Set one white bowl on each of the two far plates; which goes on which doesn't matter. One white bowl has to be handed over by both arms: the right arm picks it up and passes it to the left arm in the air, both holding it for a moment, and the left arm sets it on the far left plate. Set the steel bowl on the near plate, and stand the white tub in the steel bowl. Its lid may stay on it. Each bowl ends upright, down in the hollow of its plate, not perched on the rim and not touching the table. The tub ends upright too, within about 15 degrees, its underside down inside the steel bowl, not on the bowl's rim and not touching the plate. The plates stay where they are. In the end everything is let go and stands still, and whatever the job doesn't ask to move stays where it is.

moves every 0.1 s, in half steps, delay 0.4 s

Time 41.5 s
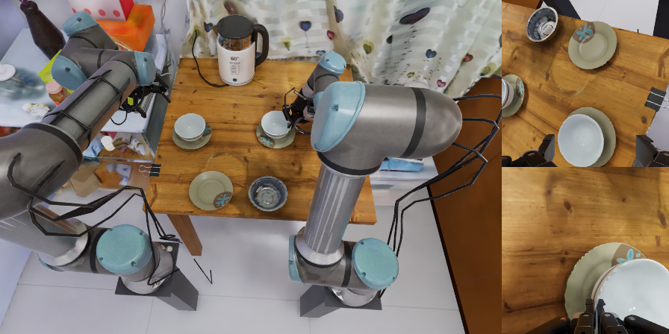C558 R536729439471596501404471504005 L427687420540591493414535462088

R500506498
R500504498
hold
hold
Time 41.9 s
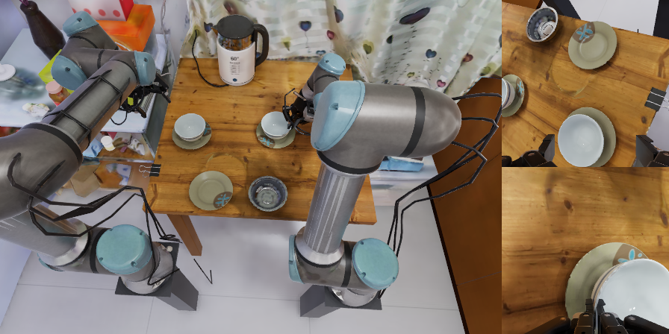C558 R536730439471596501404471504005 L427687420540591493414535462088

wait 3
R500500500500500500528
R500500500500500500528
R500498500500500500528
R500498500500500500528
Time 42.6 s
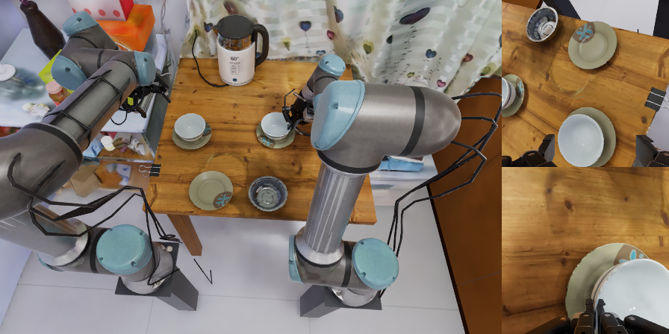C558 R536730438471596501404471504005 L427687420540591494414535462088

R512460499500500500519
R522422500
R522406496
R517400493
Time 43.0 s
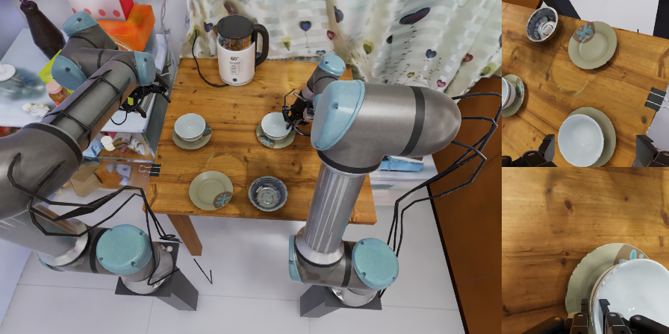C558 R536730438471596501404471504022 L427687420540591494414535462088

R511424493
R504446494
R502468496
R502482498
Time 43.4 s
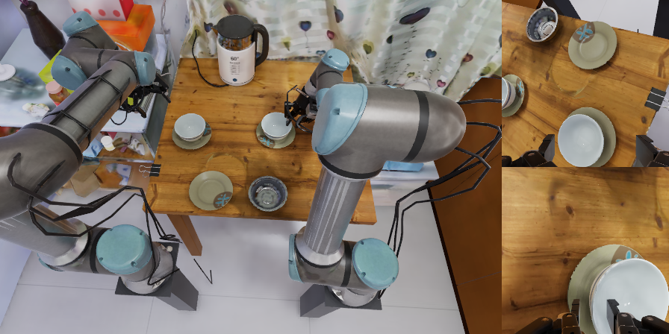C558 R538724438471596501405471505033 L427687420540591494414535462088

R502490500
R502494502
R500496502
hold
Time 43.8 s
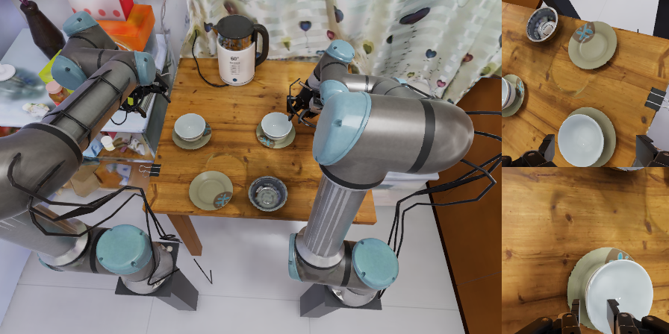C558 R538717437471596501405471505033 L427687420540591494414535462088

hold
hold
hold
hold
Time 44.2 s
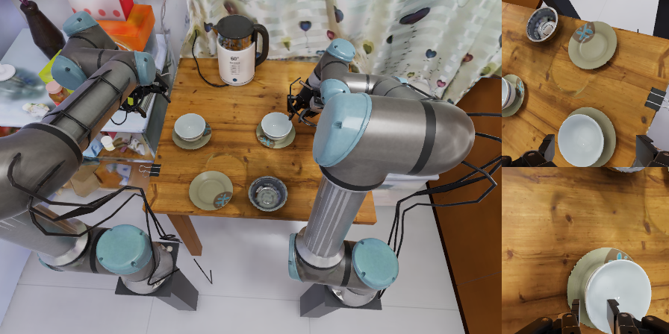C558 R539716437471596501404471504033 L427687420540591494414535462088

R503498488
R510494457498500504500
R515490409497498508500
R520490353497498512500
R516494303497498518500
R507504264498498522500
R493520241498500524500
R489522296498500520500
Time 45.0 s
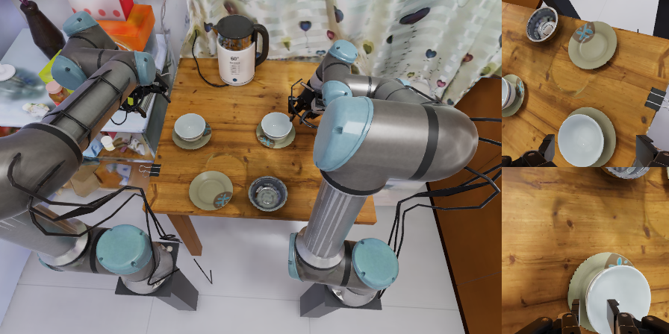C558 R539715433470595501405470504033 L427687420540591494414535462088

R474538297500502520500
R464552306502502520500
R455562312502502520500
R452566331503502518500
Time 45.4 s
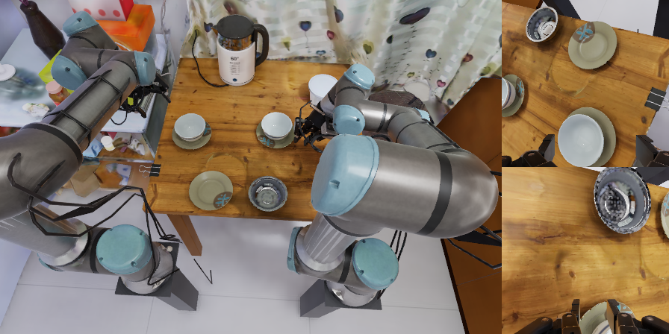C558 R541714407462593500407462503033 L427687420540591494414535462088

R458558370503502514500
R469542415501502510500
R480526450502500506500
R488514475
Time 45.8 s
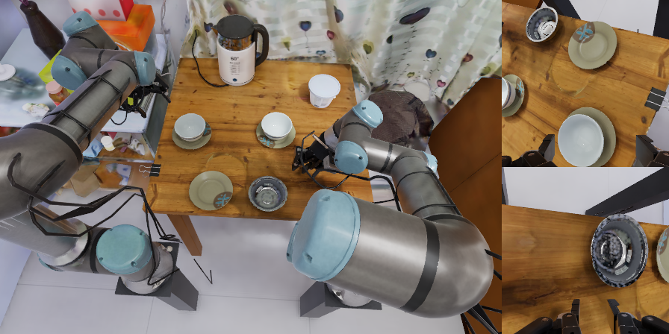C558 R538719383455589501411455504033 L427687420540591494414535462088

R493508487
R497504494
R498504496
hold
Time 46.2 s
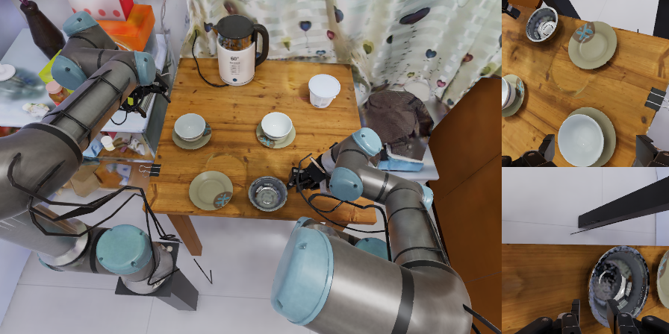C558 R534725371451587502413451504033 L427687420540591494414535462088

hold
hold
hold
hold
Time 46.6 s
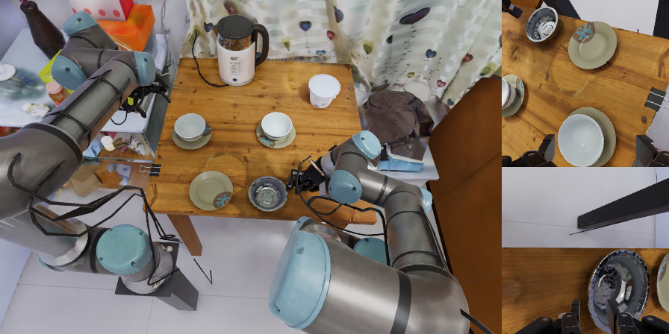C558 R533725370450587502413450503033 L427687420540591494414535462088

hold
R496508500
R492514501
R488520501
R486524501
R484524501
R486524501
R486522501
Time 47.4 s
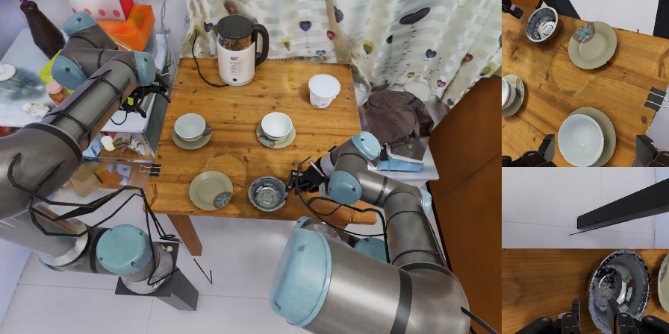C558 R533726370450587502413450503033 L427687420540591494414535462088

R488520501
R490518501
R490516501
R490514499
